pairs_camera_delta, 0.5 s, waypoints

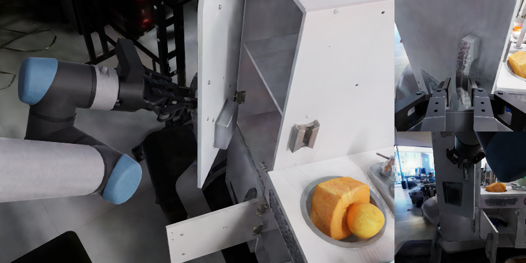R -19 -66 826, 85 6 52, 34 69 -64, 24. Camera 807, 0 -68 -74

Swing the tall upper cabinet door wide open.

position x=-34 y=-20 z=+17 rotation rx=+0.1 ry=+5.6 rz=+5.8 grip=+1
